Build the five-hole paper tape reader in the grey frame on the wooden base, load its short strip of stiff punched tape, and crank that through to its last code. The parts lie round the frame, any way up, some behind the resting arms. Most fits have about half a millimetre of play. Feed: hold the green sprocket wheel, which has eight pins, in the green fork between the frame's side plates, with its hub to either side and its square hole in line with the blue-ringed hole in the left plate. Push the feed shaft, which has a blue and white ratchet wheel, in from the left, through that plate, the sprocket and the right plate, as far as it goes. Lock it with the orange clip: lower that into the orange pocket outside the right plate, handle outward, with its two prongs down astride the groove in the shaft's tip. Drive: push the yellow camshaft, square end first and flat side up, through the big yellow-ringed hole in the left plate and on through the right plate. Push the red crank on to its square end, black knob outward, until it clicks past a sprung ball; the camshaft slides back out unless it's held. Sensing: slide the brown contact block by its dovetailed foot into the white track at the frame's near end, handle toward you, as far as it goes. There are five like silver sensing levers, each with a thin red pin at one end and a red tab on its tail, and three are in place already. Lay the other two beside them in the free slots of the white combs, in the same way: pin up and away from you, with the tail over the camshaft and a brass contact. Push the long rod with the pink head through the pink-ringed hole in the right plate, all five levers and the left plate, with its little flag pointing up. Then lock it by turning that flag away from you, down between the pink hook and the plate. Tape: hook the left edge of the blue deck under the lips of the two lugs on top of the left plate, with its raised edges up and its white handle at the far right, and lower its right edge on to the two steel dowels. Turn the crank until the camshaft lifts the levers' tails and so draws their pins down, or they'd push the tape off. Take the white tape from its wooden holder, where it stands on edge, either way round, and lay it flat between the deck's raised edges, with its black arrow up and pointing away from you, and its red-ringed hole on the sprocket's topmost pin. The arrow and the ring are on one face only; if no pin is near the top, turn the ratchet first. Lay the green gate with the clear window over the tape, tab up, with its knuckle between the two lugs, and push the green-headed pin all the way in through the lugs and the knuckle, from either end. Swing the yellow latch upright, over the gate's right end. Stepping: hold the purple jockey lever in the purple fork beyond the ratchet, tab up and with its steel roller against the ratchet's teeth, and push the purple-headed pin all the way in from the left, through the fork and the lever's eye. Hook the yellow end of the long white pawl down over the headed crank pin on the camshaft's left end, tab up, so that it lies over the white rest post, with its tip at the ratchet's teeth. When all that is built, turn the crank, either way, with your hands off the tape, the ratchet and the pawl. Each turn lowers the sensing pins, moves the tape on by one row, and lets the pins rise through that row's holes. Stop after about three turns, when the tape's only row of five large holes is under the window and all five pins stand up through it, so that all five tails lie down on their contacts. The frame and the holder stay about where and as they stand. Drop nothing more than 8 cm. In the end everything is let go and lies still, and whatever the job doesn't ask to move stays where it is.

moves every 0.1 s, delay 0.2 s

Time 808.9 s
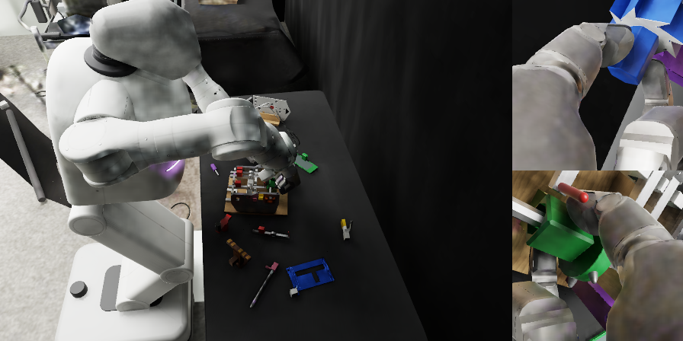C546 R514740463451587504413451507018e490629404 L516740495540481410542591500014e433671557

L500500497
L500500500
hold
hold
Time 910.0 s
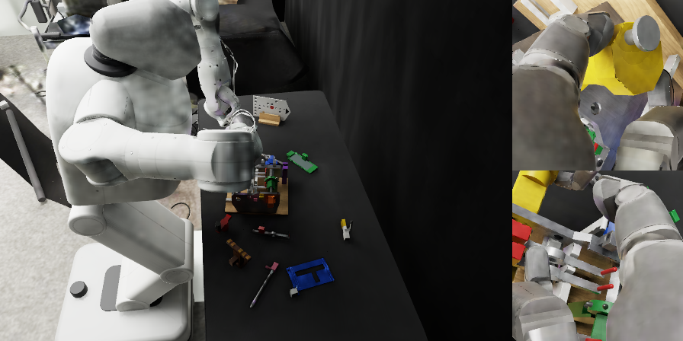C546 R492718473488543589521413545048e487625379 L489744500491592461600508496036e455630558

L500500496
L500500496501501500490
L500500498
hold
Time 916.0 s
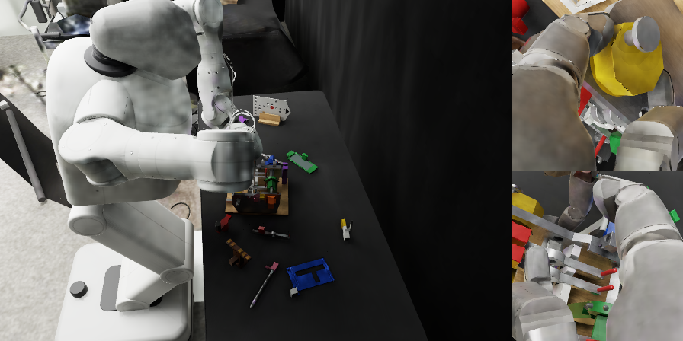C546 R492718473488543589521413545048e487625379 L488744487491591461600509498036e458634554

L500500500500500500517
L500500500500500500514
hold
hold
hold
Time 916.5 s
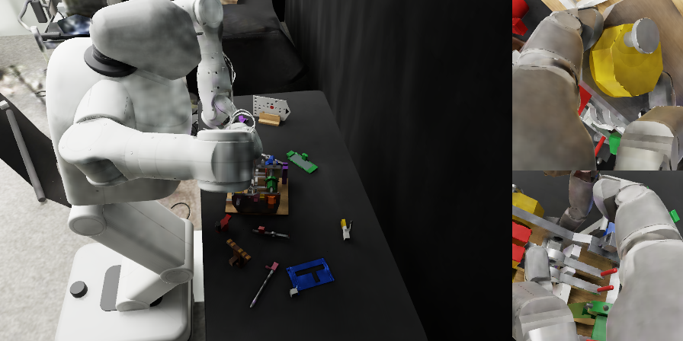C546 R492718473488543589521413545048e487625379 L488744487491592461600509498046e458634555

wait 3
L501499502
L501499505
L501500507
L500500509
L500500508
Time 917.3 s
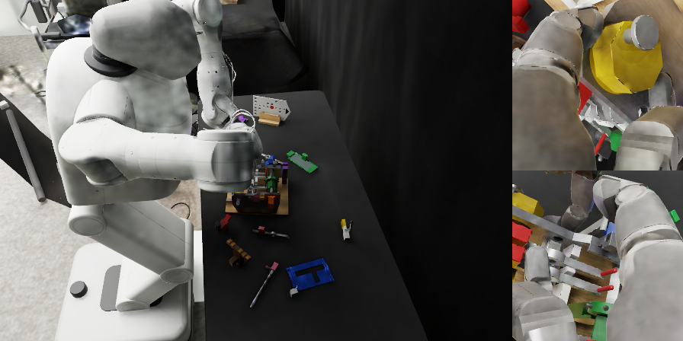C546 R492718473488543589521413545048e487625379 L488744488491591460600509497046e458634555

L501500507
L501500506
L500500506
L500500506
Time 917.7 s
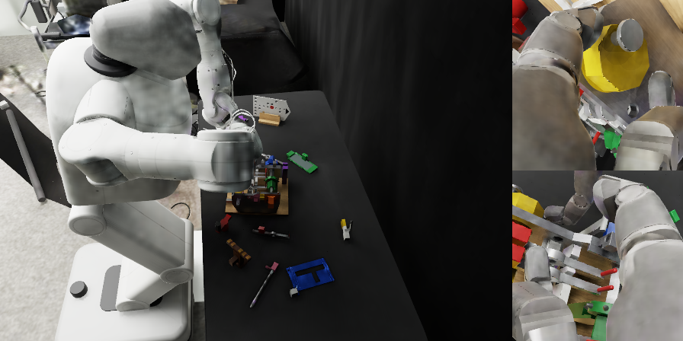C546 R492718473488543589521413545048e487625379 L488743490491591460600509498046e456633556

L501500506
L501500505
L500501505
L500501505
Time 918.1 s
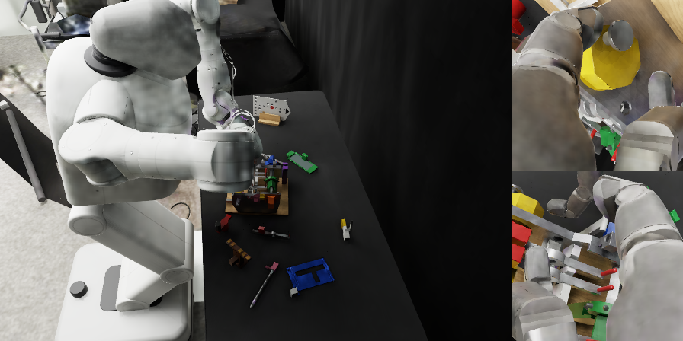C546 R492718473488543589521413545048e487625379 L488743492491591460600509498046e456632557

L500500505
L500500505
L500500505
L500500505
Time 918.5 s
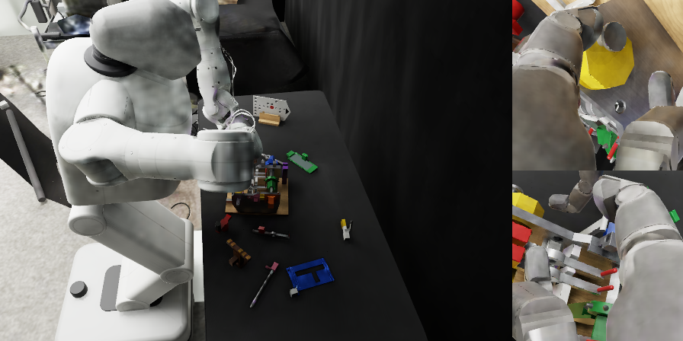C546 R492718473488543589521413545048e487625379 L488743493491591460600509498046e455632558

L501500505
L501501505
L500501505
L500500504
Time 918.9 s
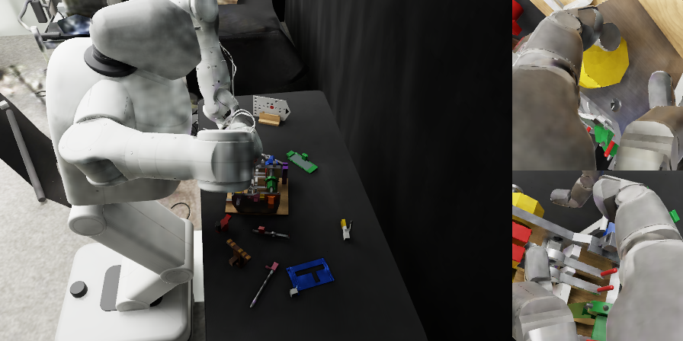C546 R492718473488543589521413545048e487625379 L488743495491591460600509497046e454632559

L500500502
hold
hold
hold
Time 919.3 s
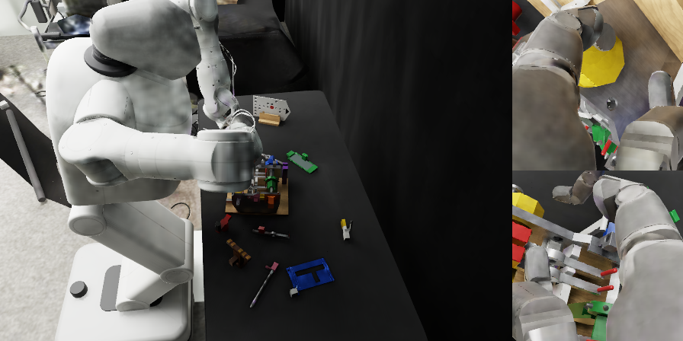C546 R492718473488543589521413545048e487625379 L488743496491591460600509498046e454631559

hold
R500498494501501500500
R501496488502501500500
R503495487502500499500
R502495488502500499500
R501495487503501499500
R502495487
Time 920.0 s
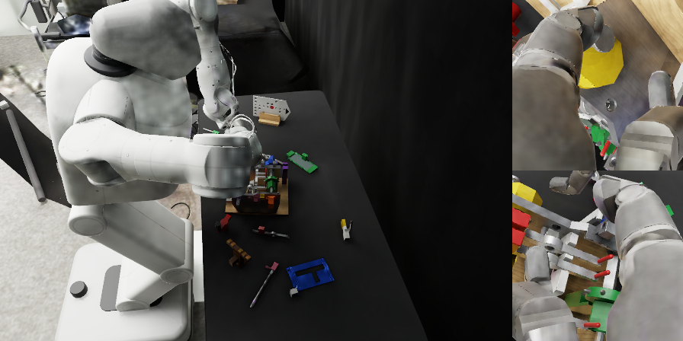C546 R492716469488541591521412542048e485624374 L488743496491591460600509498046e454631559

R502495487502500499500
R502495487503500499500
R501497492
R500497492502500499484
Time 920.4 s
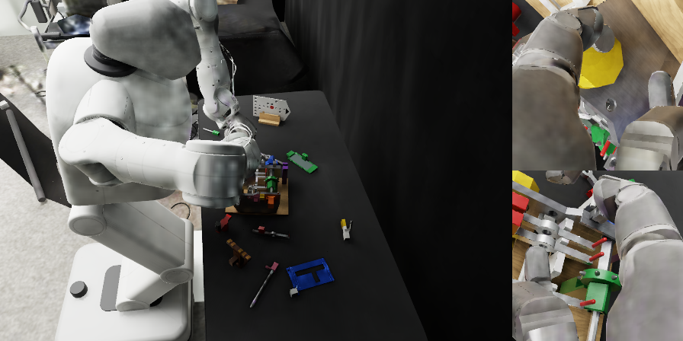C546 R493714462490537592520410538048e482622367 L488743496491591460600509498046e454631559

R500496489503500499484
R502496487503501499494
R501496487503501499500
R501496487503501499500
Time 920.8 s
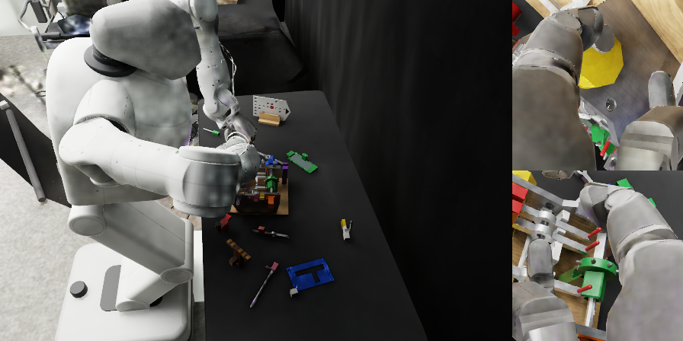C546 R493713459490534593519408536033e479622363 L488743496491591460600509498046e454631559

R501496487503500499500
R501496487503500498500
R501496487503501498500
R501497492
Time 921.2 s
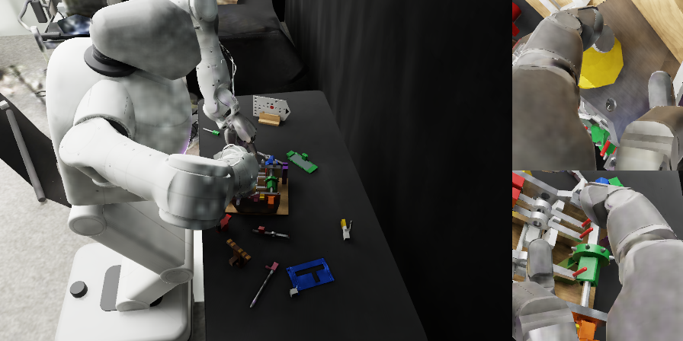C546 R493711452491530595517406531033e475621356 L488743496491591460600509498046e454631559

R500498491502500500500
R500498488503500499500
R501498487503500498500
R501497487503500498500
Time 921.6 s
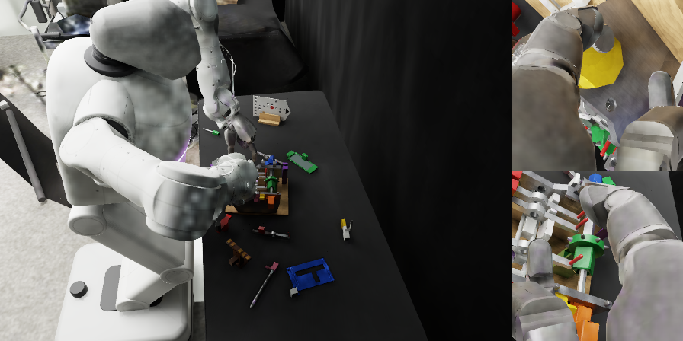C546 R493710447492526596516405527033e470621351 L488743496491591460600509498046e454631559

R500497486503501499500
R500498486503501499500
R501497487503500499500
R501497487503500499500
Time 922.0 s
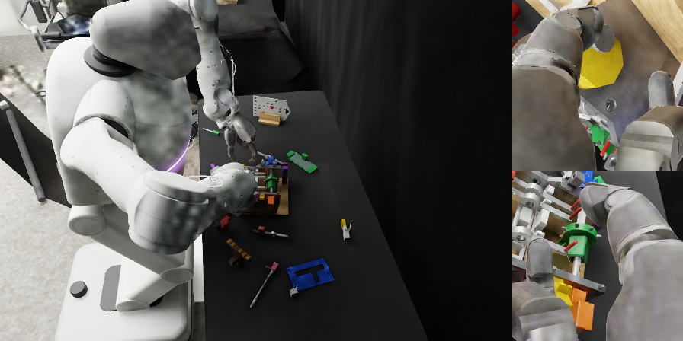C546 R493709441494522597513404523033e465622346 L488743496491591460600509498047e454631559

R500499492
R500499492502500499500
R500499488502500498500
R500499486502500498500
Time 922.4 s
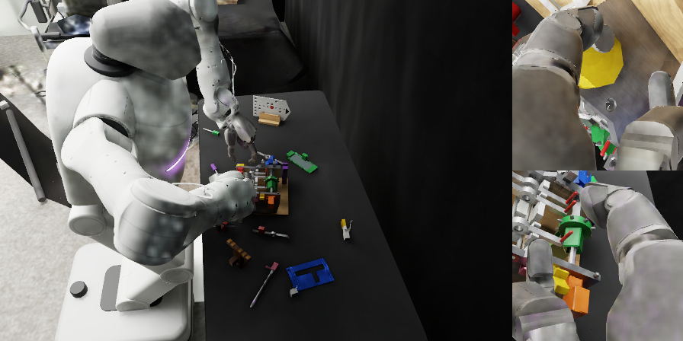C546 R493708437493519598512403519033e460623342 L488743496491591460600509498047e454631559

R500499486503500498500
R501499486503500498500e490499494
R501499487503500499500e491498495
R501499487502500498500
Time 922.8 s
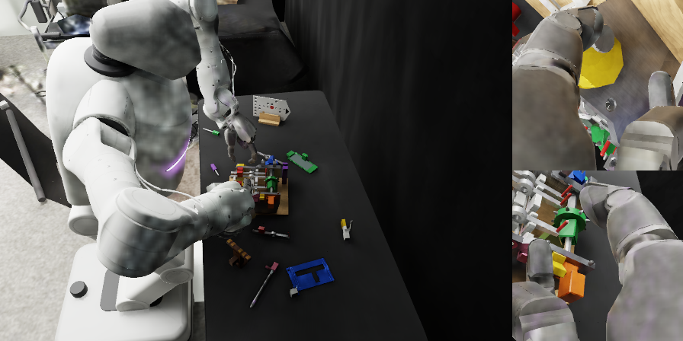C546 R493708431494515599509402516033e455624338 L488743496491591460600509498047e454631559

R500499486502500498500
R500499492
R496499499508497498500
R492498502516494497500
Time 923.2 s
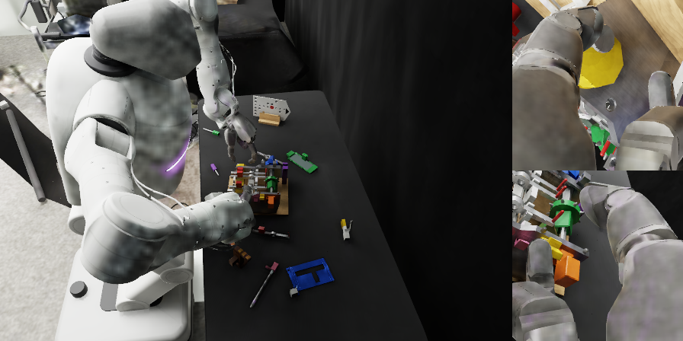C546 R494708426494512599507401513033e451625335 L488743496491591460600509498047e454631559

R495501495510498498500
R500503488
R503501487500502499500
R502502487
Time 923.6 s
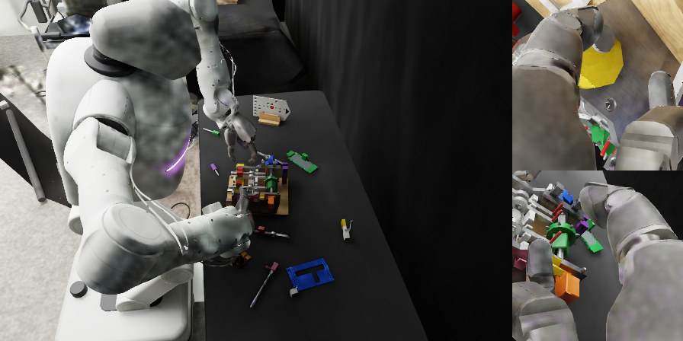C546 R492708424490499600503400499033e448629333 L488743496491591460600509498047e454631559

R502502487501501498500
R502502487501502498500
R502501488e506486505
R502502488499500499500e513481509
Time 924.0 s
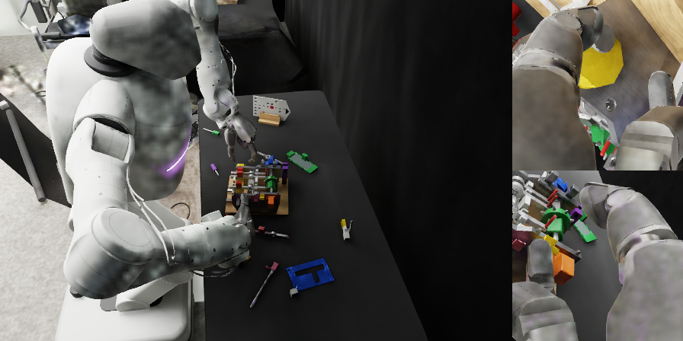C546 R492709419492499600501400499033e445628332 L488743496491591460600509498047e454631559

R500504487
R500503487499499499500
R501503487e511486509
R501504487499499499500e515484512
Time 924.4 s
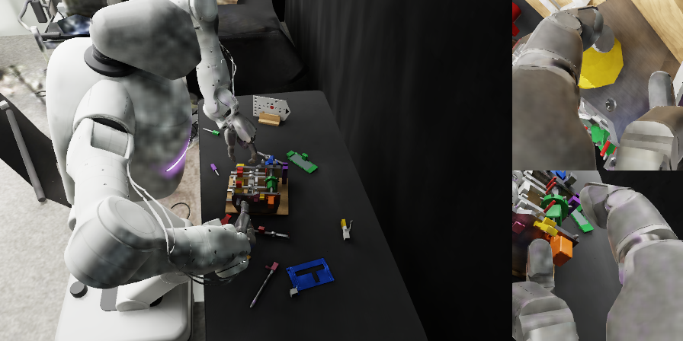C546 R493710412492500600500400500033e448623334 L488743496491591460600509498047e454631559

R499505487498499499500
R499504487
R501503487499499498500e511490510
R501502492e516488513
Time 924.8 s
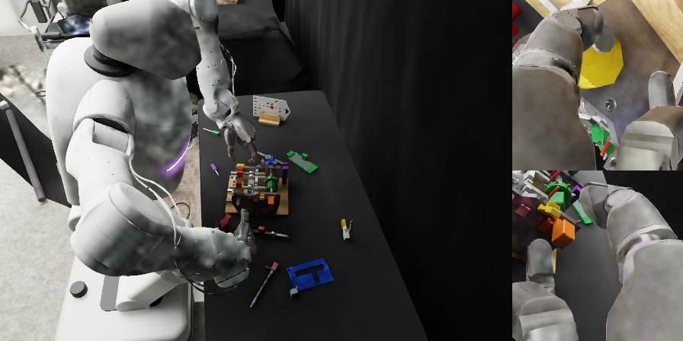C546 R493712407492502600499400501033e451619337 L488743496491591460600509498047e454631559

R499505493
R498507490501499500500
R498508489501498500500
R499509490501498499500e511503506
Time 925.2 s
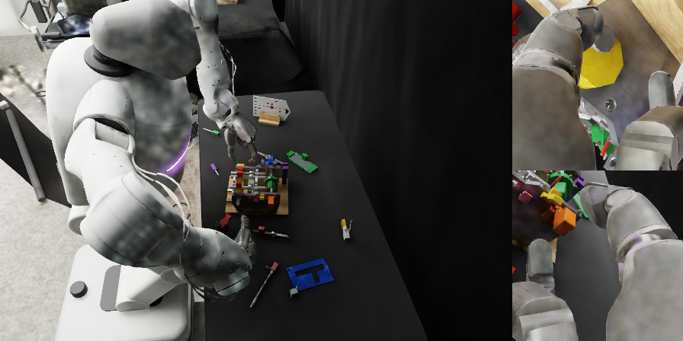C546 R493713402490502599497400502033e455618340 L488743496491591460600509498047e454631559

R499509490e512503507
R498509489500498500500
R499508489501498499500
R499508490
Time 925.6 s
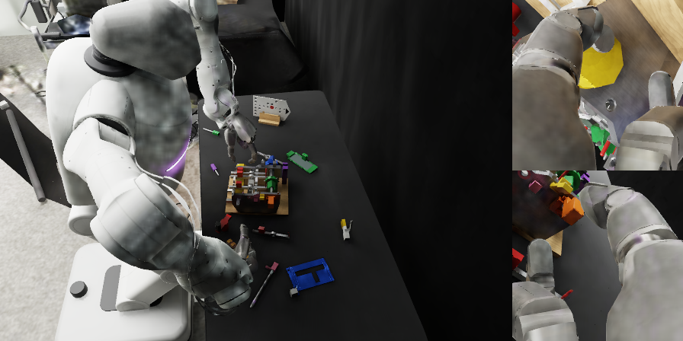C546 R493717398488501599496400501033e457620340 L488743496491591460600509498047e454631559

R499505494
R499506495500498500500
R499510494
R498512493500498501500
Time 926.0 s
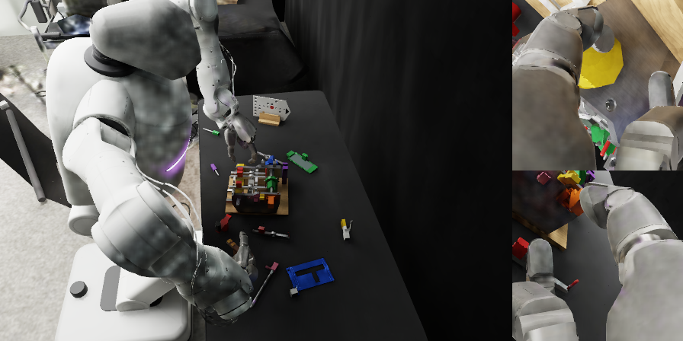C546 R492720394485501599495400500033e457624339 L488743496491591460600509498047e454631559

R498512493
R497512493500498501500
R498512493500497501500
R498512493
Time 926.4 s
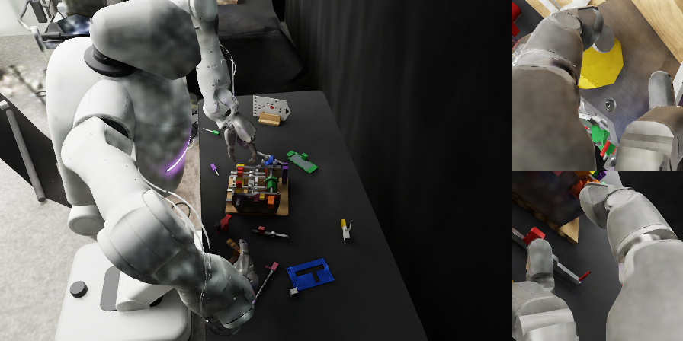C546 R492725391482501598496400500033e458628339 L488743496491591460600509498047e454631559

R498512494500498501500
R499507496
R498507499
R498509500500499501500
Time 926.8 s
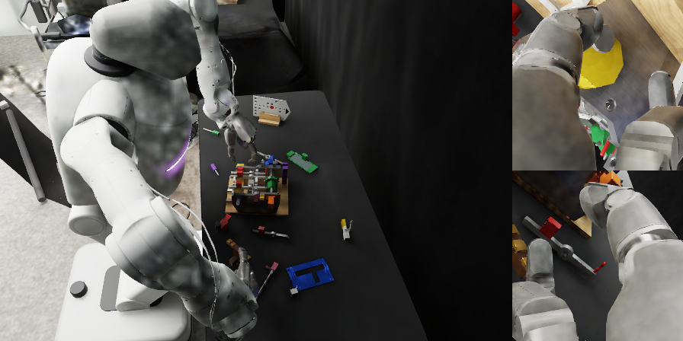C546 R491729389480500598497400500033e460633339 L488743496491591460600509498047e454631559

R498510500
R499509500
R498508500500499501500
R498507500
